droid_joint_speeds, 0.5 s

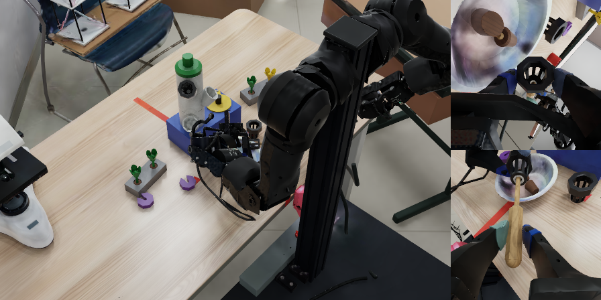R joints -29 44 -26 87 24 21 24, 150 -99 78, 53 70 -48, 67 -69 -26, 16. L joints -10 -8 15 72 -73 25 65, 234 -14 73, 7 -79 -61, 50 -50 70, 40. Camera -372 735 1126, 45 -50 -74, -74 -67 0

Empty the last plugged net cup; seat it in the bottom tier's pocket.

[-0.10, 0.07, 0.02, -0.01, -0.02, 0.00, 0.13, 1.00, 0.00, 0.00, 0.00, 0.00, 0.00, 0.00, 0.00, 1.00]
